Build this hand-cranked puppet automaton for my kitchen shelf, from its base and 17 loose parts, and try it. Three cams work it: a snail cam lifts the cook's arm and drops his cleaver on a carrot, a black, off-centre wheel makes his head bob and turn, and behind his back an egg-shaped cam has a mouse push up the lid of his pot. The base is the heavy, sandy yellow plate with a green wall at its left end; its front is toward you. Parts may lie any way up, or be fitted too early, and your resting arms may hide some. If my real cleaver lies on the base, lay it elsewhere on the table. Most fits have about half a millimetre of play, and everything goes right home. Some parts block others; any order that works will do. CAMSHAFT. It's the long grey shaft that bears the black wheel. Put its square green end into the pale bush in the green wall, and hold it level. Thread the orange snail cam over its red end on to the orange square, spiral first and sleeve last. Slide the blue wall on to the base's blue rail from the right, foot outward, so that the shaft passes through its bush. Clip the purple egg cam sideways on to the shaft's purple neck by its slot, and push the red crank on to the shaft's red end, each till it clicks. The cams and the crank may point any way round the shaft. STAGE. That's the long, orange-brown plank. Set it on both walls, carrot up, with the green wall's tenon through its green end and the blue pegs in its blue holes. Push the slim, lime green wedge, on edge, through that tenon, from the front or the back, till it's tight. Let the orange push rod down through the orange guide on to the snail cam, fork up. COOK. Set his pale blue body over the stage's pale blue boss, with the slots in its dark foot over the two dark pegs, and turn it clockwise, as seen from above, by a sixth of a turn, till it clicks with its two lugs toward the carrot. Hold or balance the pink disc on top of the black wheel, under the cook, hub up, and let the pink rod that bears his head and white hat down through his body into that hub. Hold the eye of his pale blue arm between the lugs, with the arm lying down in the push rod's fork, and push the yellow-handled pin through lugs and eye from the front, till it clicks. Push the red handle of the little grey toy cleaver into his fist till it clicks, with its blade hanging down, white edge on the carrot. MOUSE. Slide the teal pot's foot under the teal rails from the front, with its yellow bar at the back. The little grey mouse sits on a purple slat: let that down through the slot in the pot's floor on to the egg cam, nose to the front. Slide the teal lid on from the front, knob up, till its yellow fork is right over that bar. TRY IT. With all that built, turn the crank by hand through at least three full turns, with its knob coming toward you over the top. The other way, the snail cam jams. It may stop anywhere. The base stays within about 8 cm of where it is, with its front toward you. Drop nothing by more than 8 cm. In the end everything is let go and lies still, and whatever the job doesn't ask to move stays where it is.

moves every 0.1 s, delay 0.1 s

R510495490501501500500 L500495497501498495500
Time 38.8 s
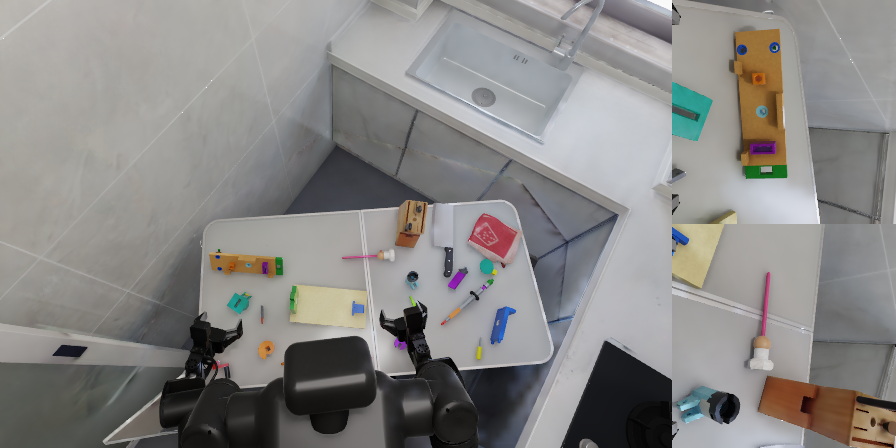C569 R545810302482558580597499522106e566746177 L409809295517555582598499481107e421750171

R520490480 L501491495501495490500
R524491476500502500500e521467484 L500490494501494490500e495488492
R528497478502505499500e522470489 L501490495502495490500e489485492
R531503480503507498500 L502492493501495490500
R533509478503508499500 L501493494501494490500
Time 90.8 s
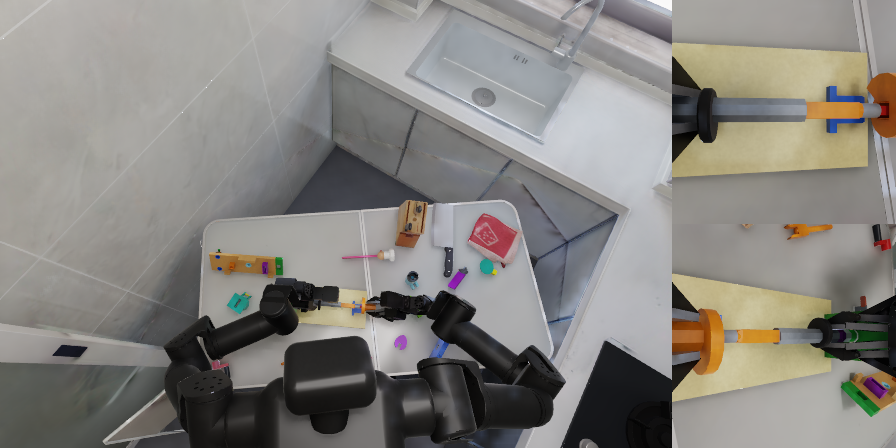C569 R523825301428569508511499599023e610746237 L476828305523597497490499400018e401763257

R492499501 L497501501
R493499501 L497501500
R492499500 L497501500
R493499500 L497501501
R494499500 L497501501
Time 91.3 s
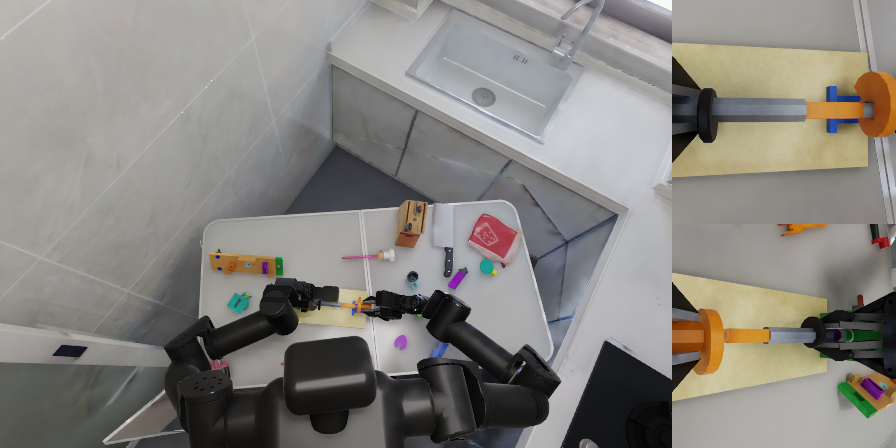C569 R519825301428568508511499599023e609748238 L476828305523597497490499400018e401763257

R494499501 L497501501
R493499501 L497501500
R494499500 L497501500
R494499500 L497501501
R494499500 L497501501
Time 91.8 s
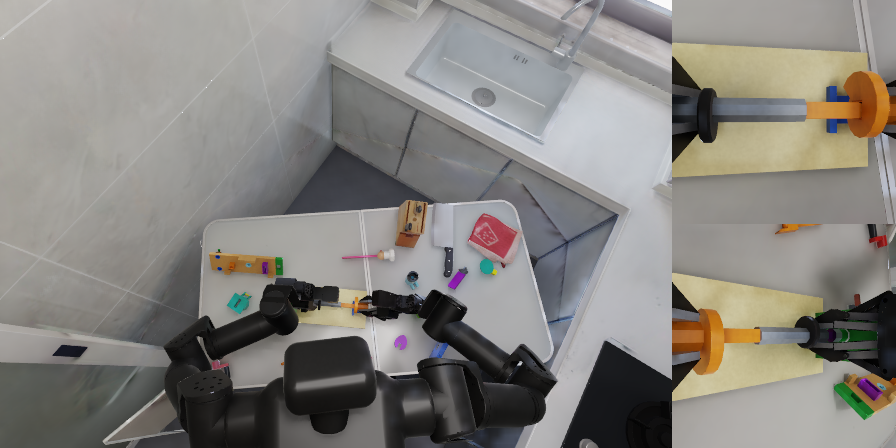C569 R516825301428569508511499599023e607749238 L476828305523597497490499400018e401763257

R492499501 L497501501
R490499501 L497500500
R492498501 L497500500
R493498501 L497501500
R491499501 L497501500
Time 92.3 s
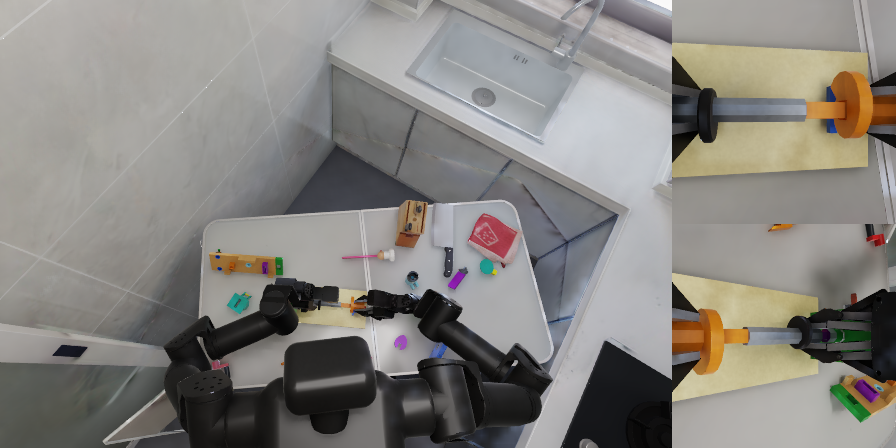C569 R513825302428569508511499599023e605751239 L476828305523597497490500400018e401763257

R493499501 L497500501
R493499501 L497500501
R492499501 L497501500
R494499501 L497501500
R494499501 L497500500
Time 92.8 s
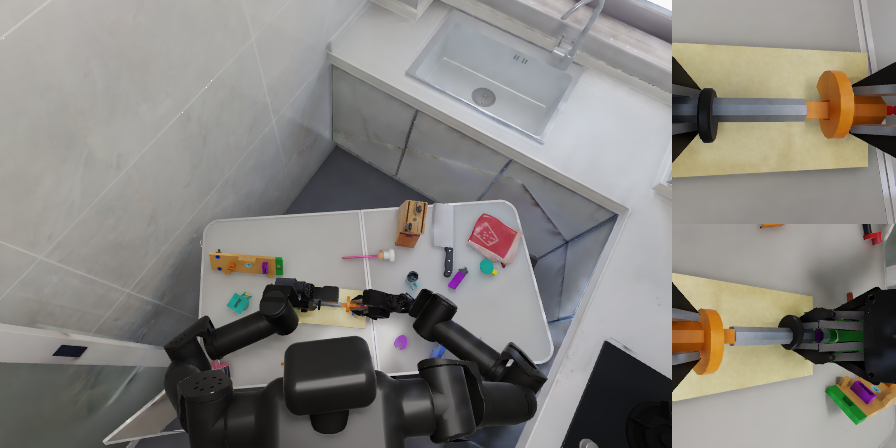C569 R510825302428568508511499599023e604753239 L476828305523597497490500400018e401763257

R492499501 L497500501
R492498501 L497501500
R493498500 L497501500
R494498500 L497500500
R493498501 L497500501
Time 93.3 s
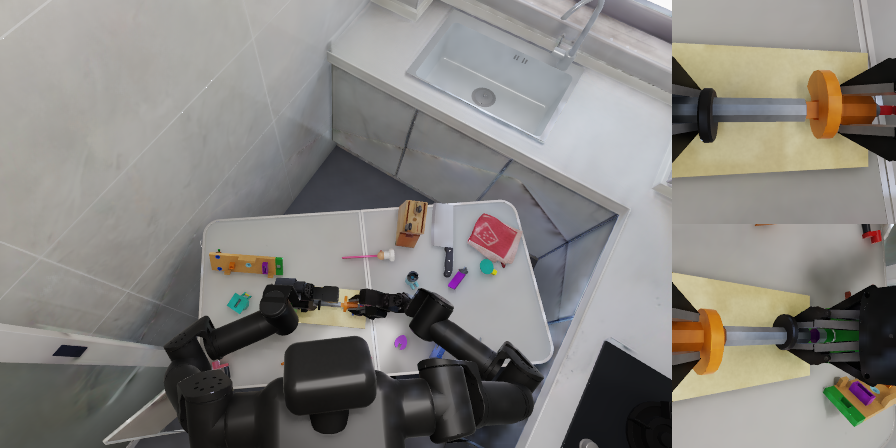C569 R508825302428569508511499599023e602755240 L476828305523597497490500400018e401763257

R492498501 L497501500
R492498500 L497501500
R494498500 L497500500
R496498500 L497500501
R497499500 L497501500
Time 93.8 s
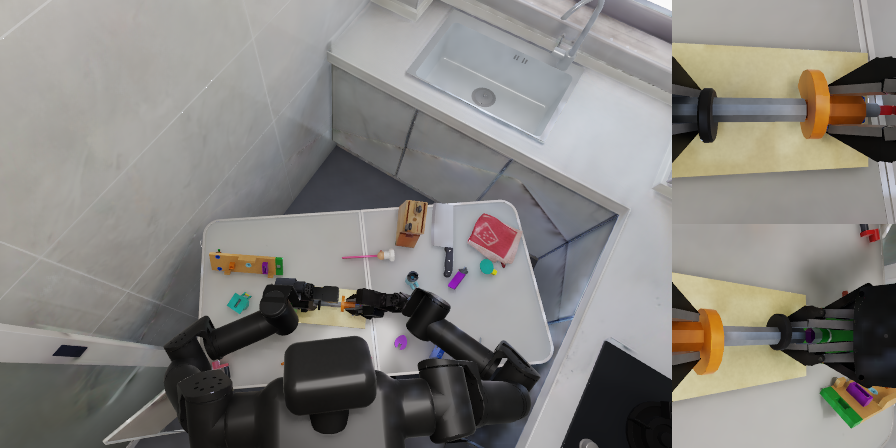C569 R506825302428569508511499599023e601756240 L476828305523597497490500400018e401763257

R497499500 L497501500
R497499500 L497500500
R497498500 L497500501
R498498500 L497501500
R498498500 L497501500
R497499500 L497500500
R498499500500500501514 L497500500
R499499500500500501509 L497501500
R499498500500500500506 L497501500
R501499500 L497500500
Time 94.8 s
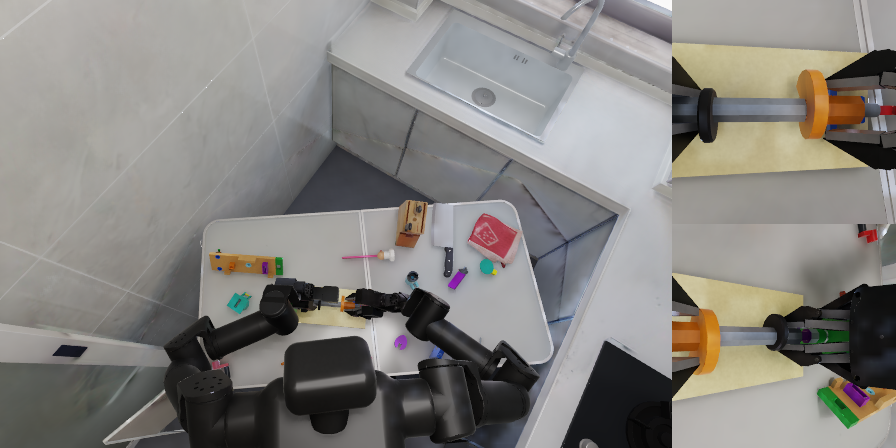C569 R505825302428569508511499599031e602756240 L476828305523597497490500400018e401763257

R505495499 L497500501
R509492499 L497501500
R518485498 L497501500
R524480497 L497500500
R521464498 L497500500
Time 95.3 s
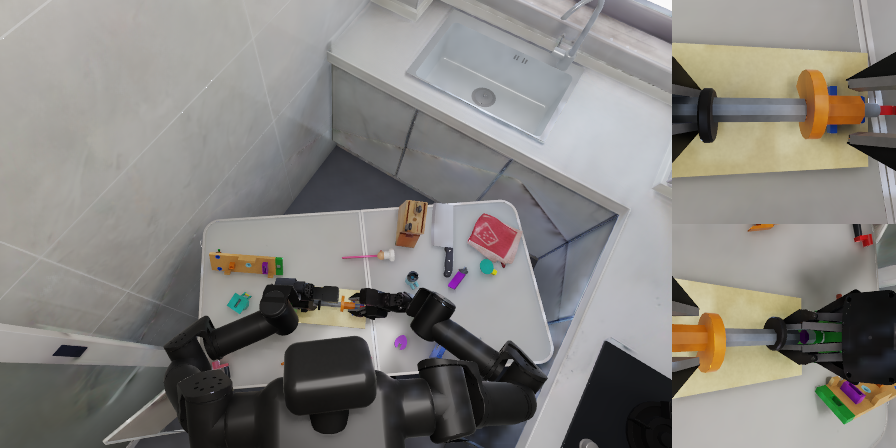C569 R510819302428568508511500599031e606750239 L476828305523597497490500400018e401763257

R514450497 L497501500
R515444495 L497501500
R520446493 L497501500
R528453487498501504540 L497500501
R531463485496502506540 L497500501
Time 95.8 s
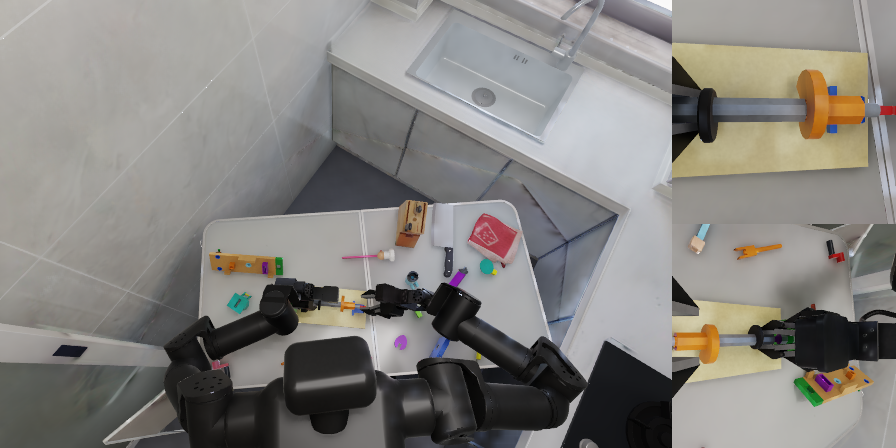C569 R519792299425565508512501599041e617733235 L476828305523597497490500400018e401763257

R525481487496501503540 L497501500
R523486485496502504531e498495459 L497501500
R527486483496504506520 L497500500
R532487484497505505509 L497500500
R521492490498503503500 L497501500
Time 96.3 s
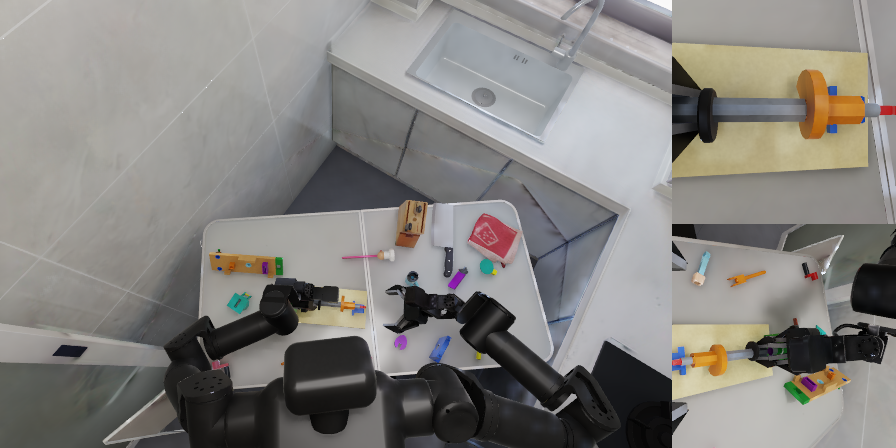C569 R532783291420559507515509598091e619723219 L476828305523597497490500400018e401763257

R521496490498504503500 L497501500
R527496485498505504500 L497501500
R534497483497507504500 L497500501
R523498489498504502500 L497500501
R523501489499505501500 L497501500
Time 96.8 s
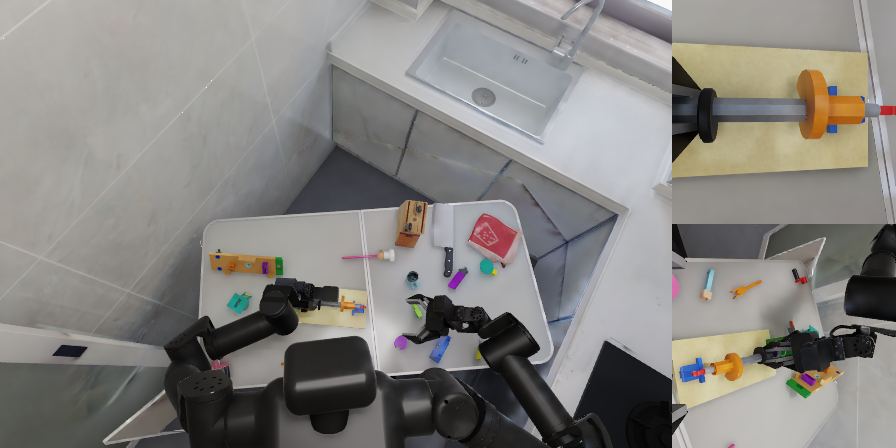C569 R544781285417555511522513597091e612722201 L476828305523597497490500400018e401763257

R528501485500506502500 L497501500
R535504482499508502500 L497501500
R523502488499505500500 L497500500
R522505488500506500500 L497500501
R527506485501506501500 L497501500
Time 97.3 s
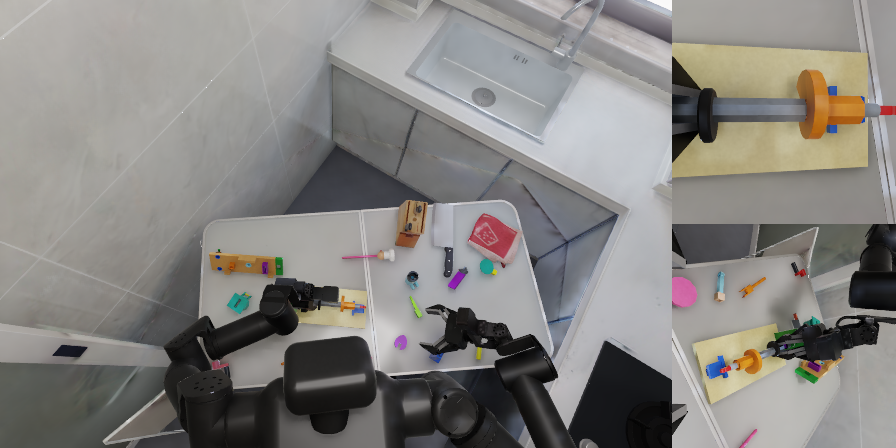C569 R556781279417552519530513594091e605719189 L476828305523597497490500400018e401763257

R534511482499508501500 L497501500
R522507489500505500500 L497501500
R521510489501506499500 L497500501
R525514487502507499500 L497500501
R530519483501509499500 L497501500
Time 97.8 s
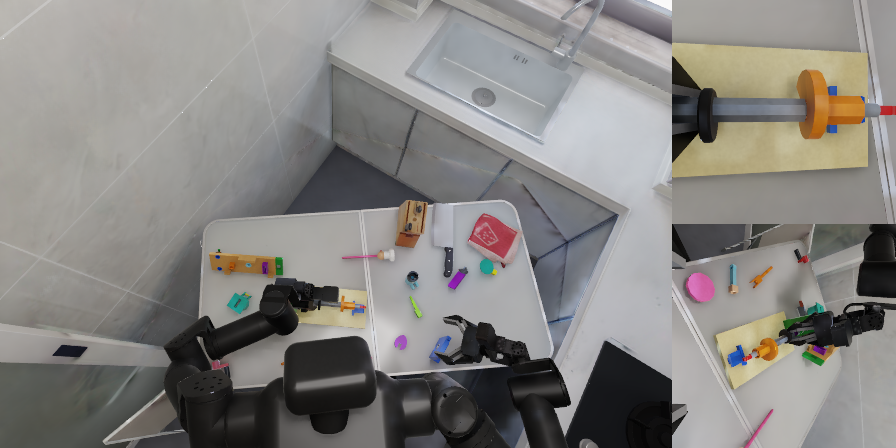C569 R569787273420552530541512590091e599720183 L476828305523597497490500400018e401763257

R519513489501505500500 L497501500
R515517491502504500500 L497501500
R517524491504505499500 L497500500
R520530488504507498500 L497500501
R513519493502504499500 L497501500
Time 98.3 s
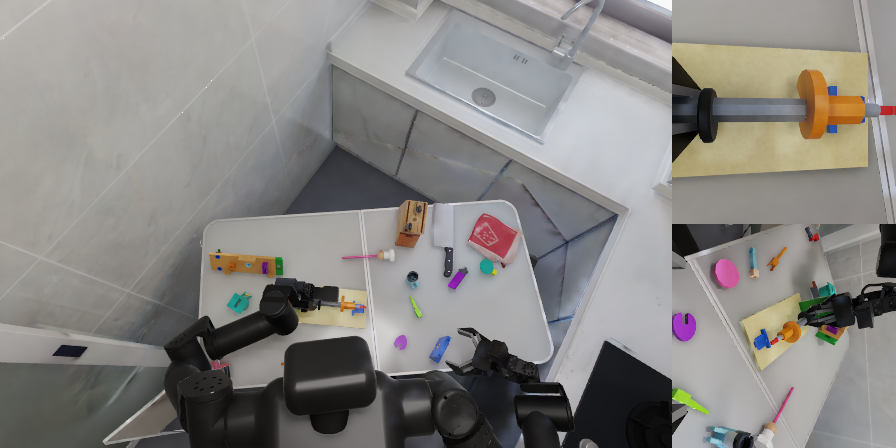C569 R579797267424551540550506586091e594725180 L476828305523597497490500400018e401763257

R509521496502504499500 L497501500
R509529497504504498500 L497501500
R510536495504505499500 L497500501
R507523498503503499500 L497500501
R504523499 L497501500
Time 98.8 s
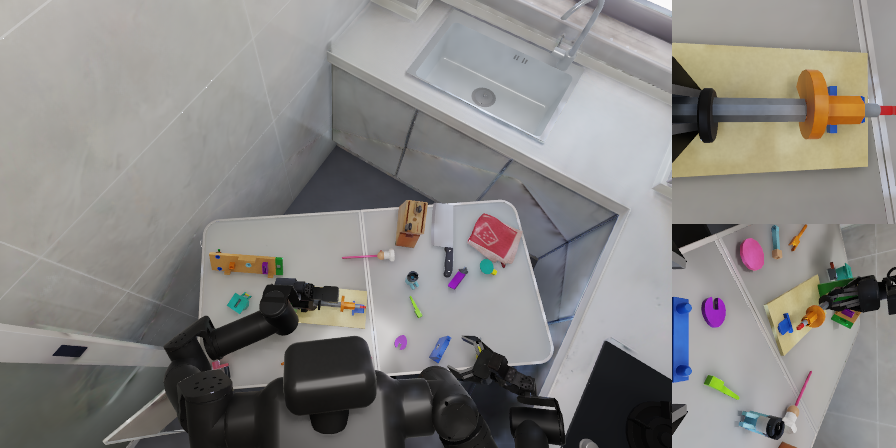C569 R583810265428551548556501583091e590735182 L476828305523597497490500400018e401763257

R503530500 L497501500
R502535500500501500500 L497501500
R502524501e495521512 L497500500
R501519501 L497500501
R500518501 L497501500
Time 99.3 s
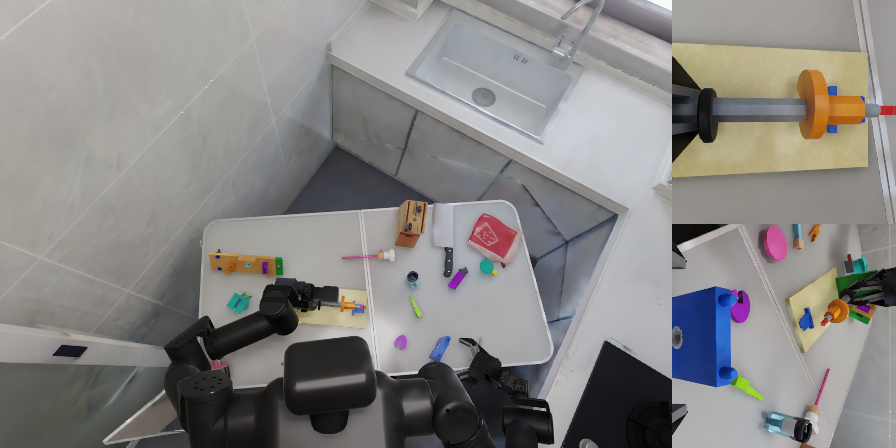C569 R584823265429551549556500583091e588744187 L476828305523597497490500400018e401763257

R500518501 L497501500
R500515500 L497501500
R500512500 L497500501
R499509500 L497500501
R499507500 L497501500
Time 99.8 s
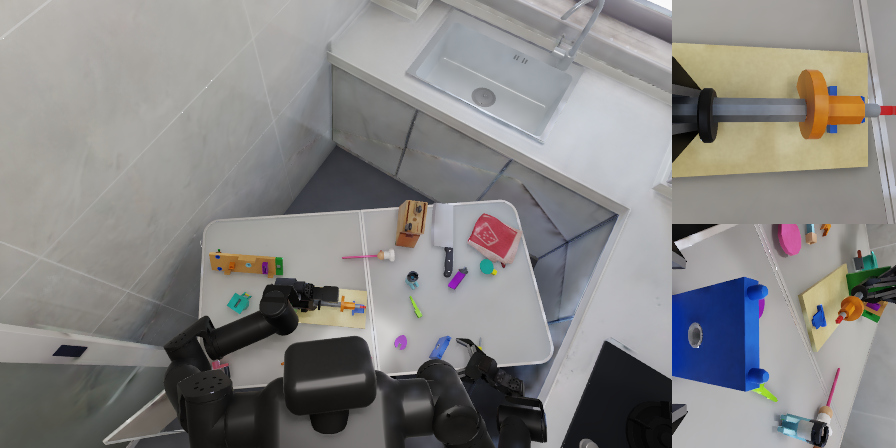C569 R584830265429551549557500582091e587749192 L476828305523597497490500400018e401763257

R500507500 L497501500
R500507499 L497501500
R500507499 L497500500
R500506499 L497500501
R499503500 L497501500
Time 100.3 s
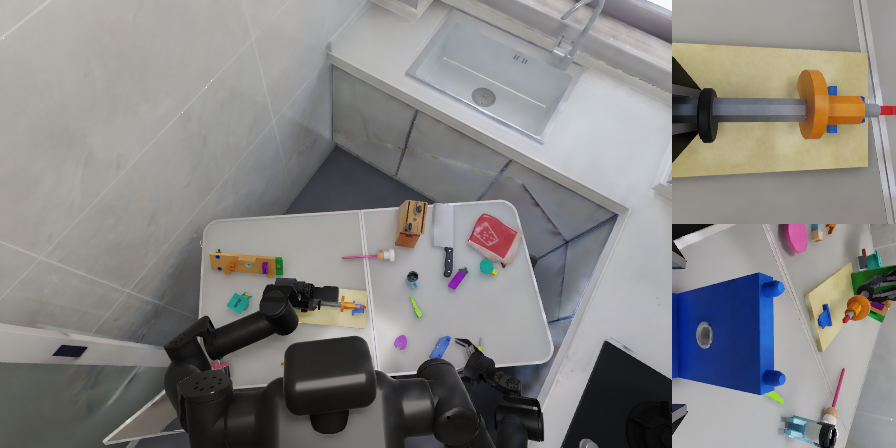C569 R584833265429551549557500582091e587752194 L476828305523597497490500400018e401763257

L497501500
L497501500
L497500501
L497500501
L497501500
L497501500
L497501500
R493505504 L497500500
R488509508501500501500 L497500501
R486509511 L497501500
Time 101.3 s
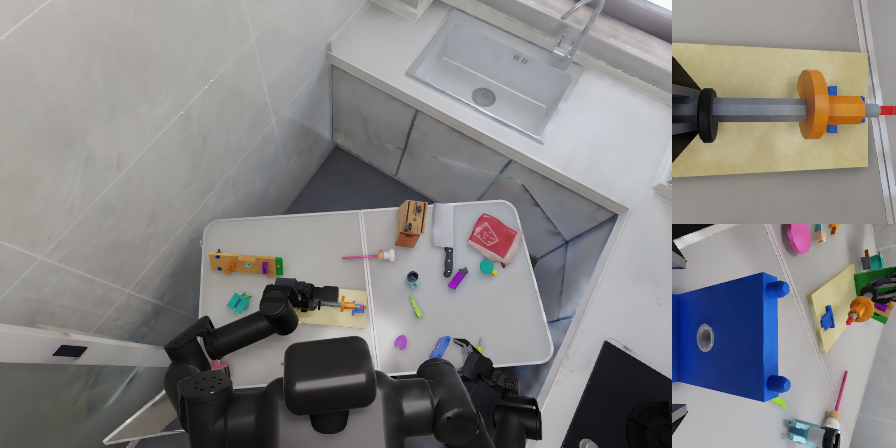C569 R582835266428550548556500583091e586753195 L476828305523597497490500400018e401763257

R493505507 L497501500
R494504505 L497501500
R494505505 L497500500
R493505506 L497500501
R495504505 L497501500
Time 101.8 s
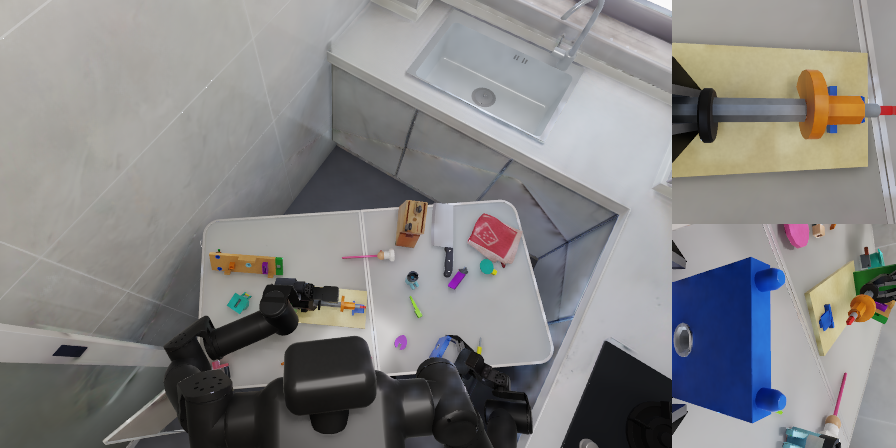C569 R578838269428550549556500583091e584755196 L476828305523597497490500400018e401763257

R496503504 L497501500
R496503504 L497501500
R496504505 L497500501
R496503505 L497500501
R498502503501500500472 L497501500
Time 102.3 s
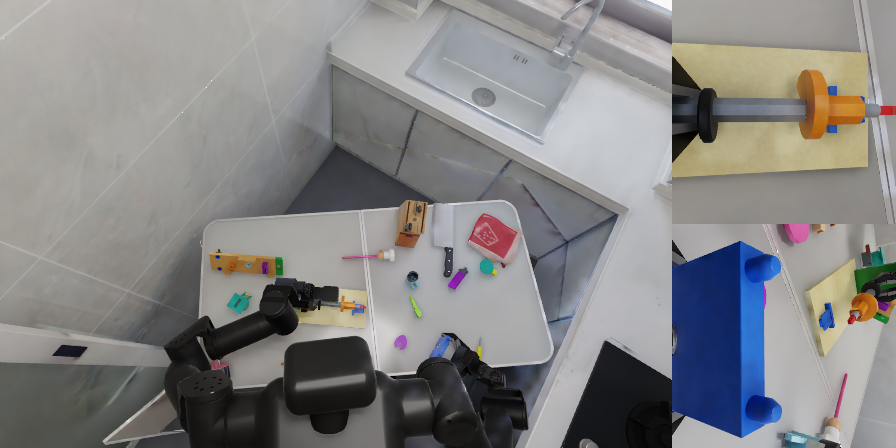C569 R575839271428550549556500583091e583757197 L476828305523597497490500400018e401763257

R500501501501500500472 L497501500
R501500500501500500480 L497501500
R501500500500501500489 L497500500
R501500500500501500489 L497500501
R501500500500501500489 L497501500
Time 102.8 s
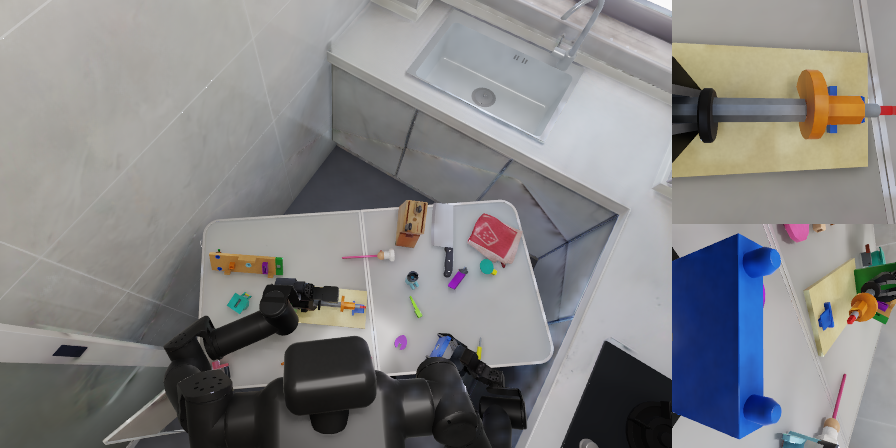C569 R575839271428549549556499583076e583756197 L476828305523597497490500400018e401763257

L497501500
L497501500
L497500500
L497500501
L497501500
L497501500
L497501500
L497500500
R488484507500497500490 L497500501
R477467514500495500490 L497501500
R469471518501492500490 L497501500
R467487517501490500490 L497501500
R466495519501490501490 L497500500
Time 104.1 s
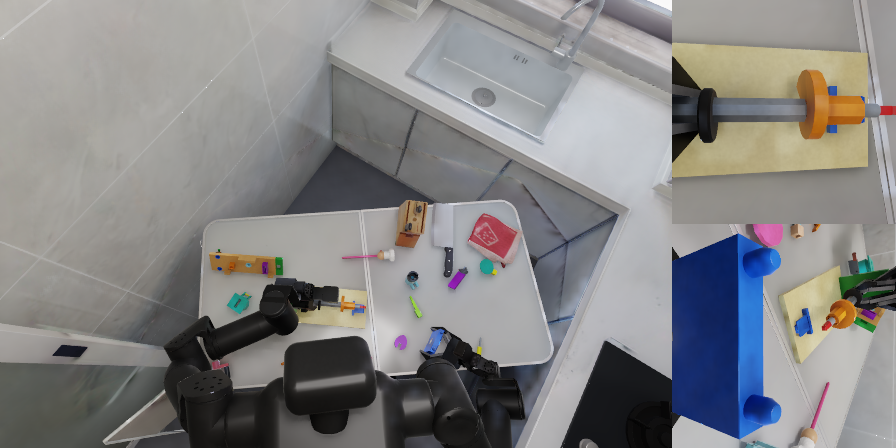C569 R565831276425550543549500587076e583754193 L476828305523597497490500400018e401763257

R478495515501493501490 L497500501
R478497514501493501490 L497501500
R472501516500492500490 L497501500
R465500521501492501490 L497501500
R477498515501495501490 L497500500
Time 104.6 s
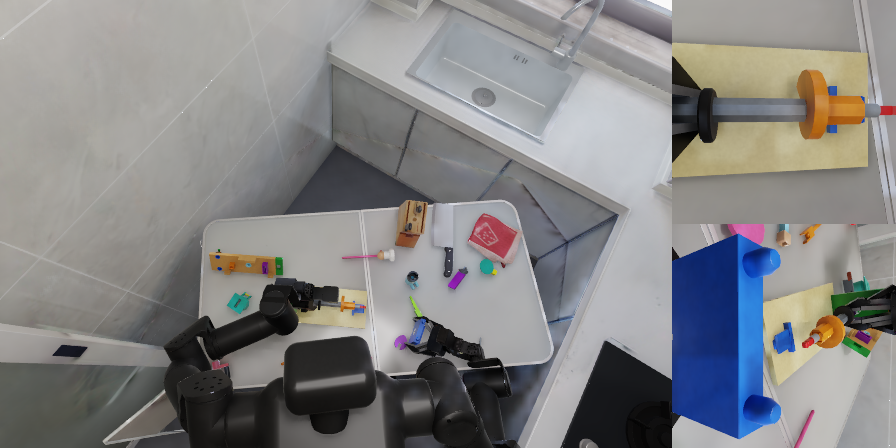C569 R552831284420549534538500592076e583757198 L476828305523597497490500400018e401763257

R477500515501494501490e503506513 L497500501
R472502517500493500490e503509518 L497501500
R466502521501492500490 L497501500
R477500514501494501490 L497501500
R477500514501494501490 L497501500
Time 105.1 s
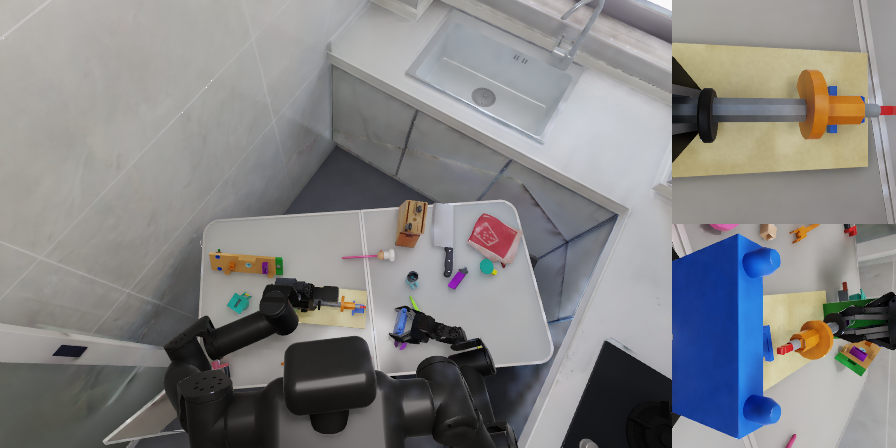C569 R539832291416548526529499596076e583762206 L476828305523597497490500400018e401763257

R473504515500492500490 L497500501
R468503518501491501490 L497500501
R477501514501494501490 L497501500
R481502510500495501490 L497501500
R482503508500495500490 L497501500
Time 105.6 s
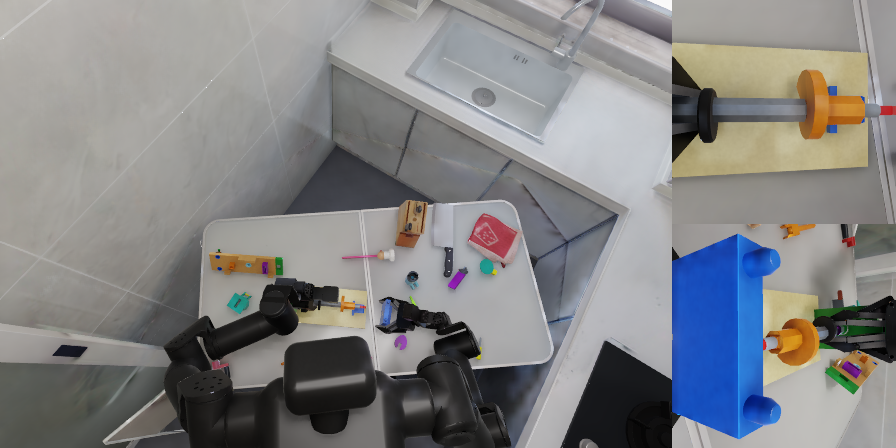C569 R529834297414548517519500598076e580767215 L476828305523597497490500400018e401763257

R482502508501496500490 L497500500
R485501507501496501490 L497500501
R489502505500497501490 L497501500
R491501505500497500490 L497501500
R491500503 L497501500
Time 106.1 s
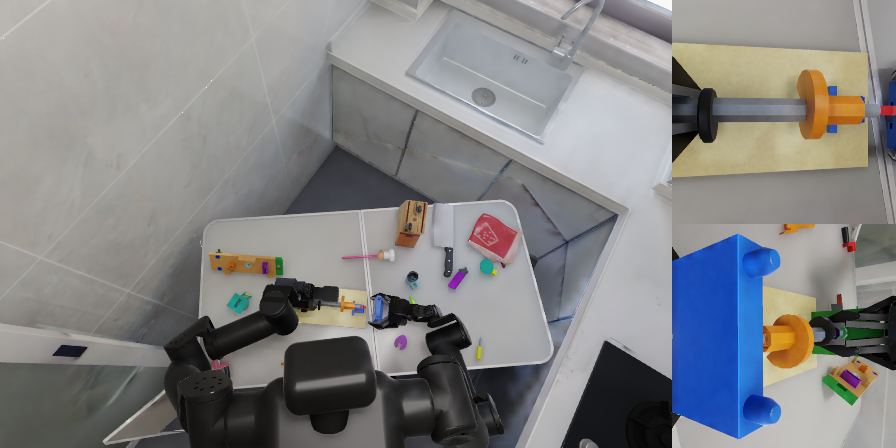C569 R522836300413548512514499599076e578769220 L476828305523597497490500400018e401763257

R492500503500498501490 L497501500
R492500503500497501490 L497500501
R492500504 L497500501
R493499503 L497501500
R496500501 L497501500
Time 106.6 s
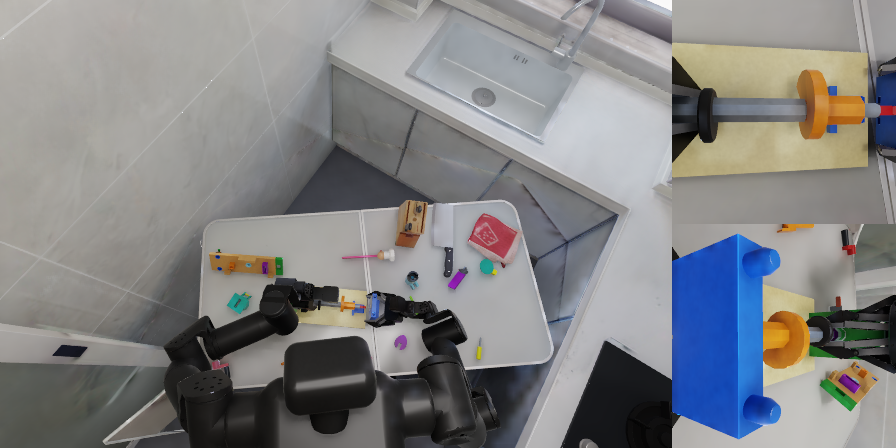C569 R519836301413547510511500599076e577770222 L476828305523597497490500400018e401763257

L497501500
L497501500
R498499500 L497500501
R498499500 L497500501
L497501500
L497501500
L497501500
R498498500 L497501500
R497497501500499501490 L497500501
R494499501 L497500501
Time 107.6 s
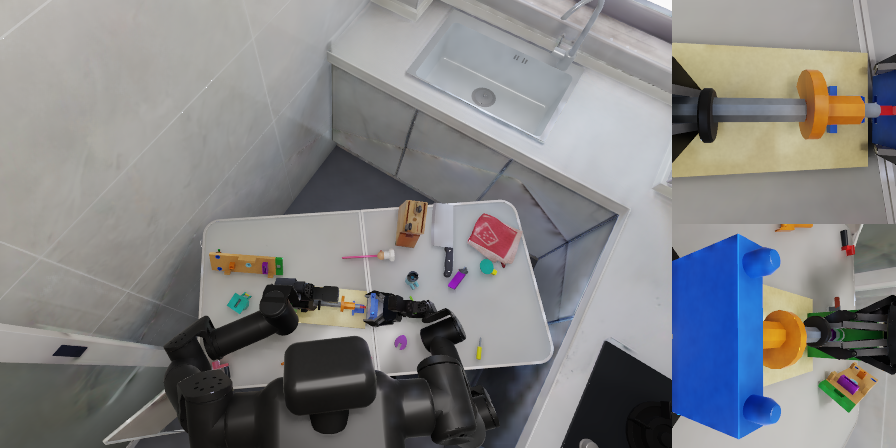C569 R518836301412547509510500599076e577771223 L476828305523597497490500400018e401763257

R493501501 L497501500
R493501500 L497501500
R495501501 L497501500
R495501501 L497501500
R495500501 L497500501
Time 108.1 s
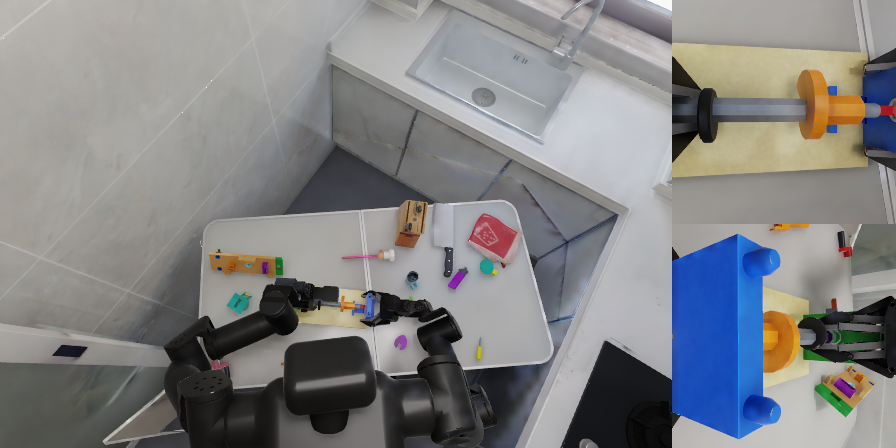C569 R515836301412547509510500600076e576771223 L476828305523597497490500400018e401763257

R495500501e504499502 L497500501
R494500501e505498502 L497501500
R495500500 L497501500
R496499500 L497500500
R496499500 L497500500
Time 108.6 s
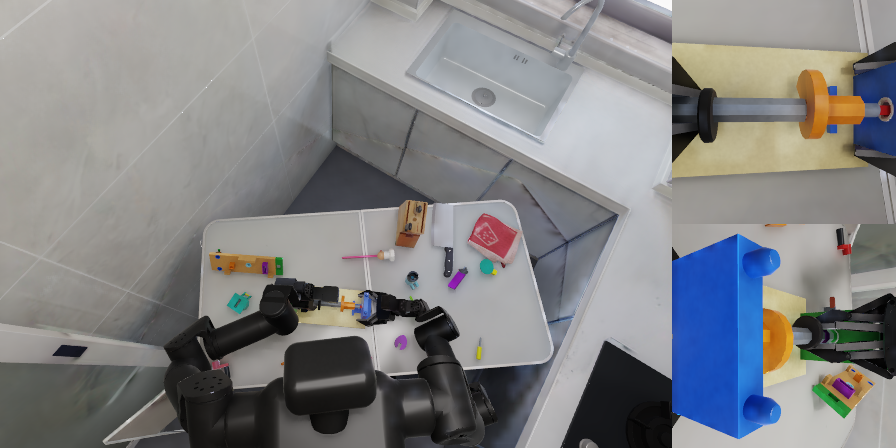C569 R513836302412547509510500599076e576771224 L476828305523597497490500400018e401763257

R495500500 L497501500
R494500501 L497501500
R493499501 L497501500
R494499500 L497500500
R495499500 L497500500
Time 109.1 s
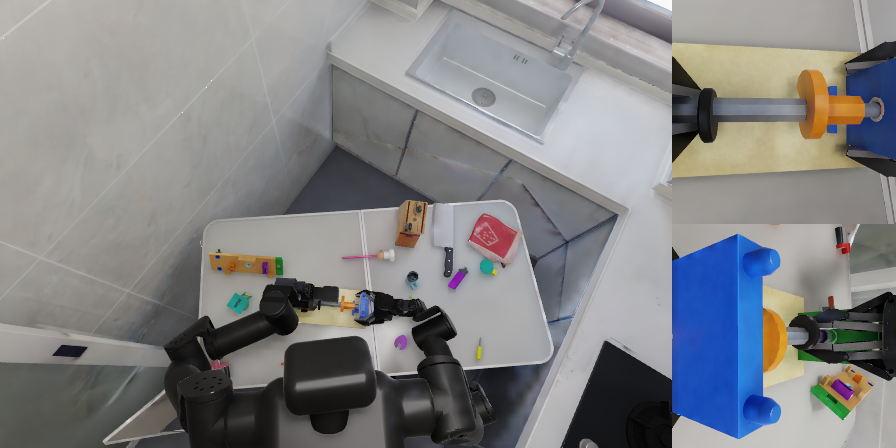C569 R511836302412547509510500600076e576771224 L476828305523597497490500400018e401763257

R494499501 L497501500
R492499501e503499502 L497501500
R492499501e504499503 L497500500
R495500500 L497500500
R495500500 L497501500
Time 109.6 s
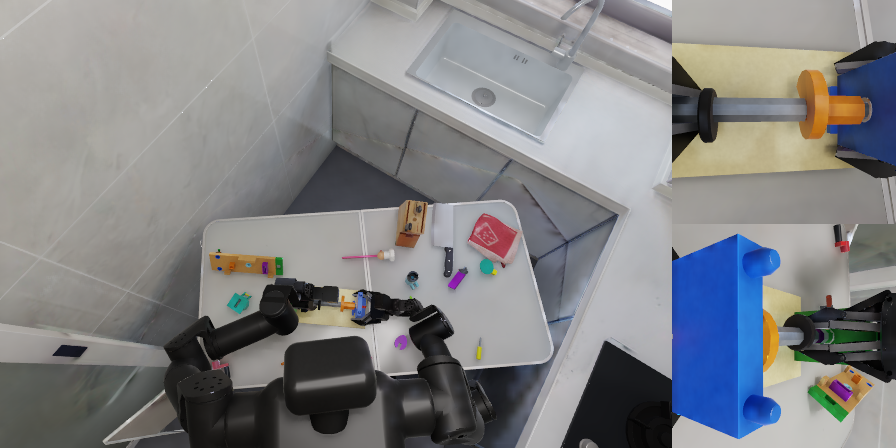C569 R508836302412547509510500600076e576771225 L476828305523597497490500400018e401763257

R495499500 L497501500
R495499500 L497500500
R496500500 L497500500
R497500500 L497501500
R497499500 L497501500
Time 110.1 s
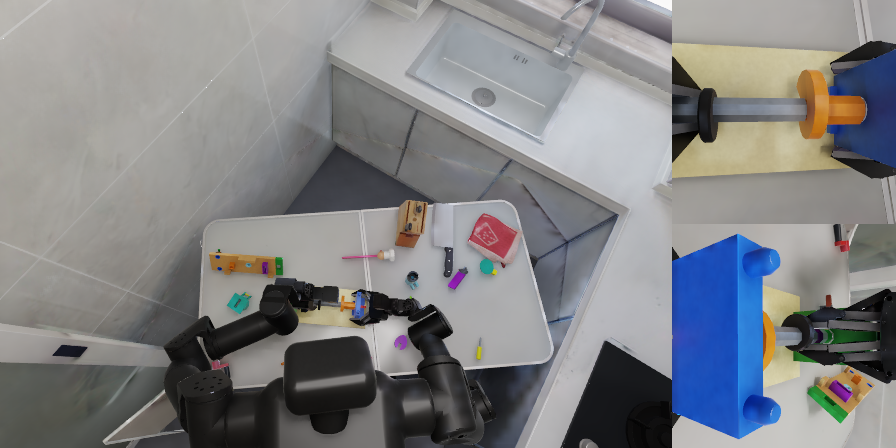C569 R507836302412547509510500599076e576771225 L476828305523597497490500400018e401763257

R497499500 L497500500
R497499500 L497500500
R497499500 L497501500
R497500500 L497501500
R497500500 L497500500
R497499500 L497500500
R498499500500500500514 L497501500500500501514
R498500500500500500509 L498501500500500501509
R500500500500500500506 L498500500500500500507
L500499500
R506498499 L499494500
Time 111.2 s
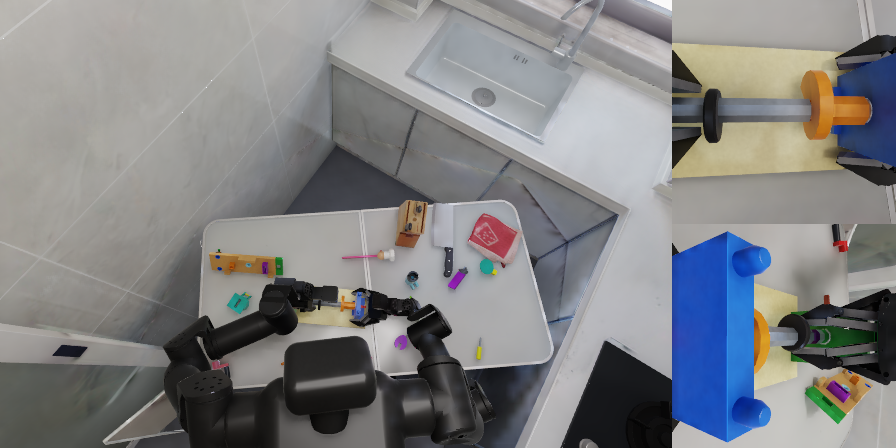C569 R506836302412547509510500600084e576771224 L475828305523597497491499400026e400763257

R511496498 L498489500
R523490497 L495478501
R530487496 L493469502
R527488496503497493500 L497478503
R519491494506493486500 L500492503
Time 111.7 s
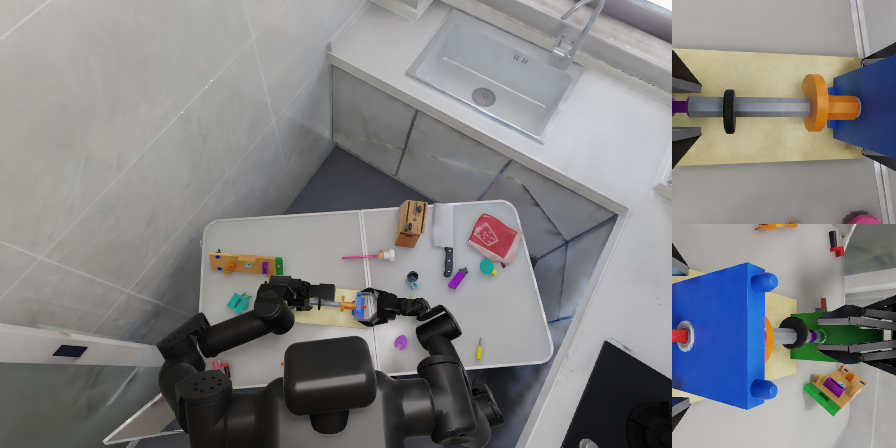C569 R515831301413549508508498600084e581768222 L473819306523597497490500400026e398760259

R514492492508490484500 L500500500
R514494490508490484500
R514496487508491484472
R513496485508491484472
R513497483508490484480e521483493
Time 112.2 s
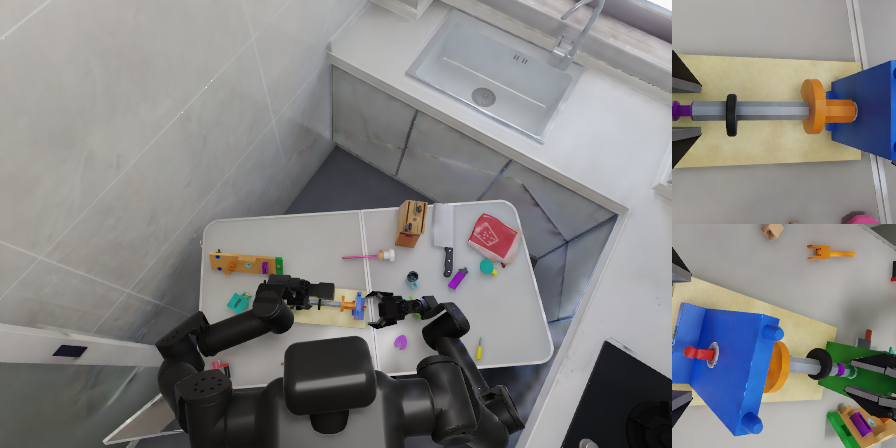C569 R522828297430572504489483598061e591762219 L473819306523597497490500400026e398760259

R514497482507490485495e521482494
R515498480507490484500
R515499479507491484500
R514499477507491485500
R515499477507490485500
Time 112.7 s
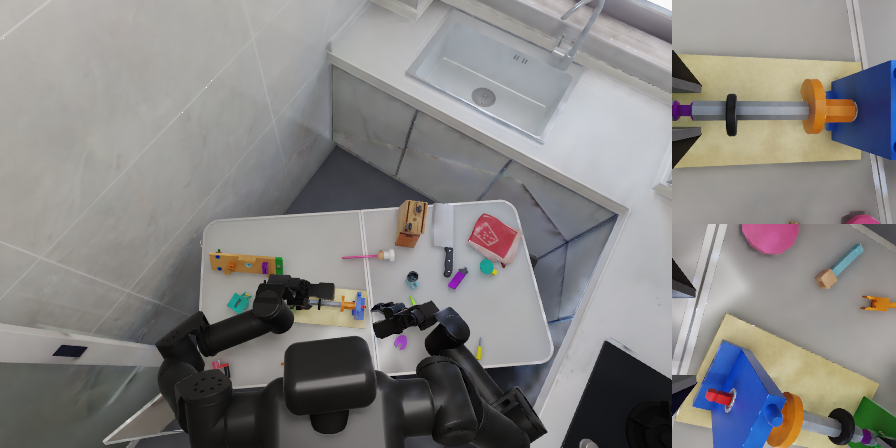C569 R530827289452588507467475591057e599754215 L473819306523597497490499400026e398760259

R515499476507490484500
R515499476507490484500
R514500475507490485500
R515501476507491484500
R513501477506491484500
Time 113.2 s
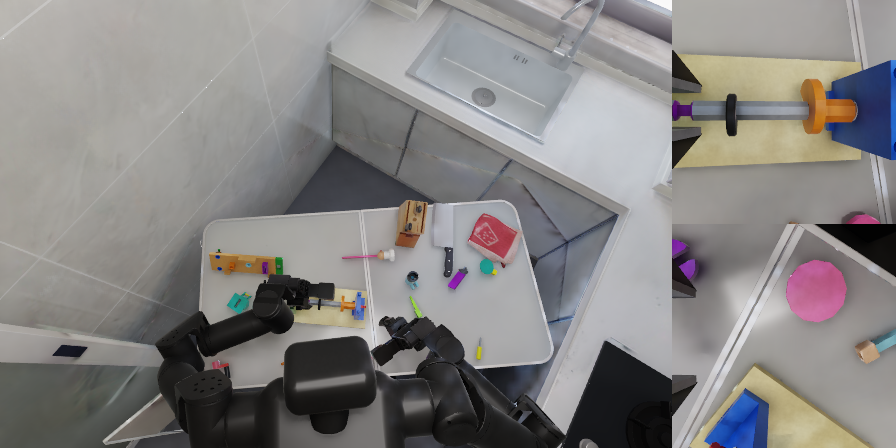C569 R539827279478596516444474579057e604746210 L473819306523597497490500400026e398760259

R512501478506491485500
R512501481506490485500
R511502481505491485500
R505502487503495491500
R504503489503495492500
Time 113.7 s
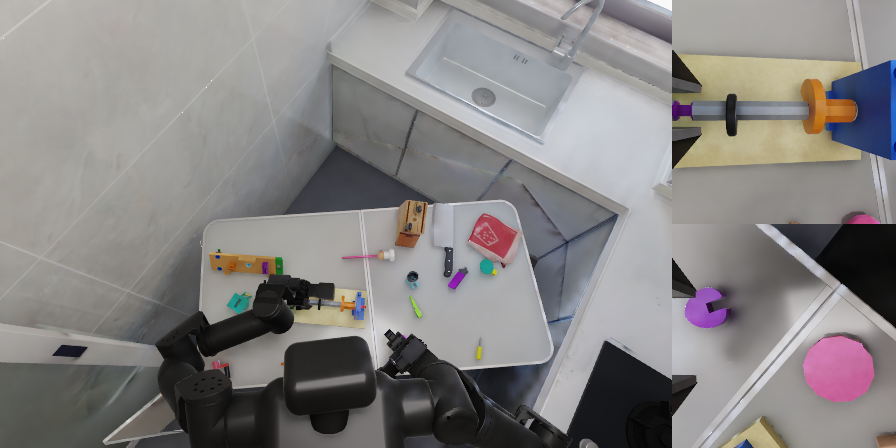C569 R544828272499597525428482567057e605742206 L473819306523597497490500400026e398760259

R507502492505494489500
R505503490503495491500
R504504491503495491500
R506504494505494489500
R504505493504494490500
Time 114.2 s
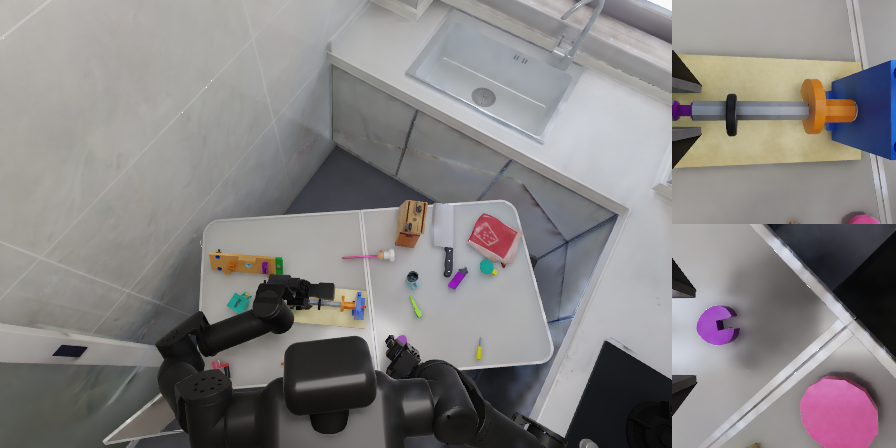C569 R547828270514592536419490558057e603743203 L473819306523597497490500400026e398760259

R504506495504493489500
R504506498505492487500
R502505499504494490500
R500503499501498496500
R501502499
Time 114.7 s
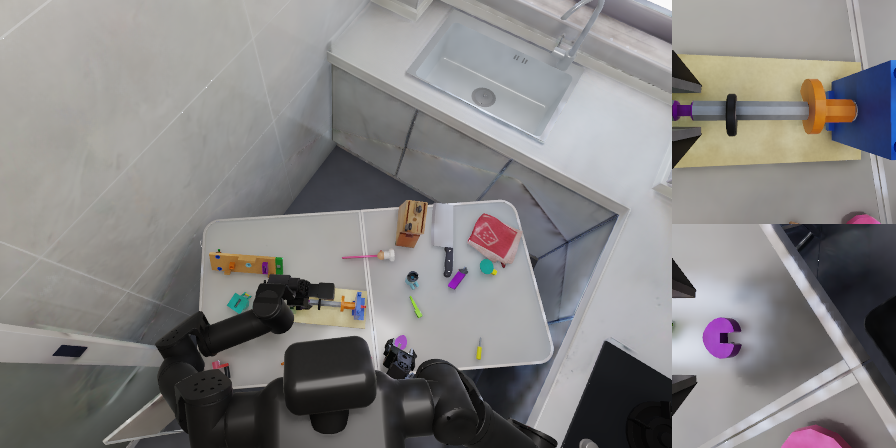C569 R549830269524587544413499549057e600745202 L473819306523597497490500400026e398760259

hold
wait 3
R502509503
R503517507
R503518509
R502510506
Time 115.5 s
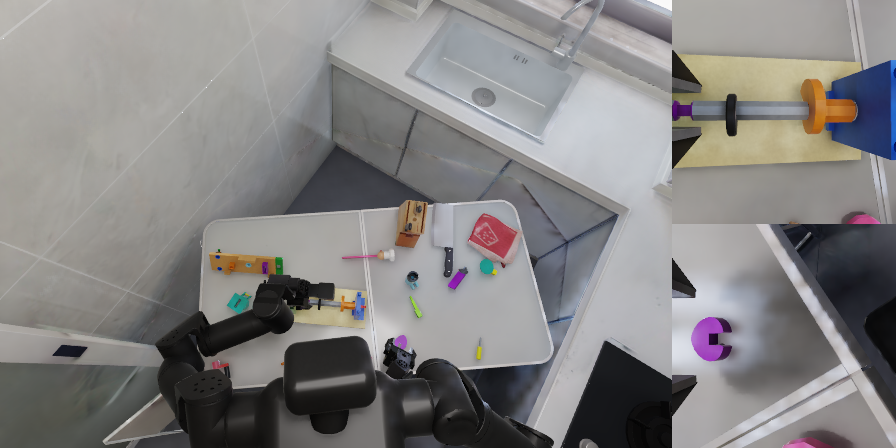C569 R550836271524587543413500549057e599747203 L473819306523597497490500400026e398760259

R502507505
R502508505
R502509505500501500500
R502507504
R502506504
